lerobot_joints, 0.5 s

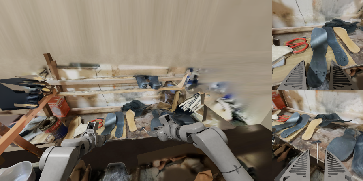R joints -51 -22 -11 -125 6 -65 25, 561 -80 62, 63 45 -64, 58 -82 0, 49. L joints 64 6 -4 -134 -2 70 -7, 546 243 46, 76 -6 -64, -8 -100 0, 83. Base. Camera 36 25 642, 89 0 -46, 0 -100 -1
{"right_j1.pos": -51.3, "right_j2.pos": -21.7, "right_j3.pos": -10.8, "right_j4.pos": -125.4, "right_j5.pos": 6.3, "right_j6.pos": -65.3, "right_j7.pos": 25.0, "right_grip.pos": 41, "left_j1.pos": 63.7, "left_j2.pos": 6.2, "left_j3.pos": -3.6, "left_j4.pos": -133.8, "left_j5.pos": -2.3, "left_j6.pos": 69.9, "left_j7.pos": -7.3, "left_grip.pos": 69, "forward.pos": 0.0, "left.pos": 0.0, "turn_left.pos": 0.0}

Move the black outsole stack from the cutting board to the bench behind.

{"right_j1.pos": -51.3, "right_j2.pos": -21.7, "right_j3.pos": -10.8, "right_j4.pos": -125.4, "right_j5.pos": 6.3, "right_j6.pos": -65.3, "right_j7.pos": 25.0, "right_grip.pos": 42, "left_j1.pos": 63.2, "left_j2.pos": 6.1, "left_j3.pos": -3.1, "left_j4.pos": -129.9, "left_j5.pos": -2.3, "left_j6.pos": 66.5, "left_j7.pos": -7.2, "left_grip.pos": 36, "forward.pos": -0.1, "left.pos": 0.1, "turn_left.pos": 0.0}
